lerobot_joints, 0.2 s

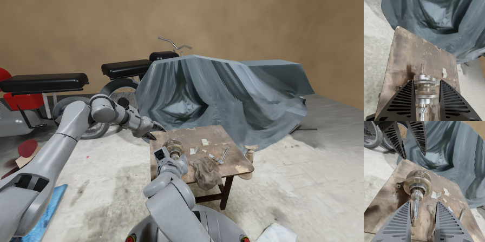R joints -75 12 -50 -118 -25 -76 -29, 372 50 130, 86 -7 -51, 21 -86 46, 61. L joints 41 33 10 -90 -127 54 63, 511 149 177, 54 -45 -71, 18 -76 62, 61. Base. Camera -127 26 628, 87 0 -50, 1 -100 0
{"right_j1.pos": -75.0, "right_j2.pos": 11.9, "right_j3.pos": -50.4, "right_j4.pos": -118.1, "right_j5.pos": -24.7, "right_j6.pos": -76.3, "right_j7.pos": -28.6, "right_grip.pos": 51, "left_j1.pos": 40.7, "left_j2.pos": 33.5, "left_j3.pos": 9.7, "left_j4.pos": -90.0, "left_j5.pos": -127.0, "left_j6.pos": 54.1, "left_j7.pos": 62.6, "left_grip.pos": 51, "forward.pos": 0.0, "left.pos": 0.0, "turn_left.pos": 0.0}

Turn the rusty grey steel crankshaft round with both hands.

{"right_j1.pos": -75.0, "right_j2.pos": 11.9, "right_j3.pos": -50.4, "right_j4.pos": -118.0, "right_j5.pos": -24.7, "right_j6.pos": -76.3, "right_j7.pos": -28.6, "right_grip.pos": 52, "left_j1.pos": 40.7, "left_j2.pos": 33.5, "left_j3.pos": 9.7, "left_j4.pos": -90.0, "left_j5.pos": -127.0, "left_j6.pos": 54.2, "left_j7.pos": 62.6, "left_grip.pos": 52, "forward.pos": 7.7, "left.pos": 1.0, "turn_left.pos": -0.1}
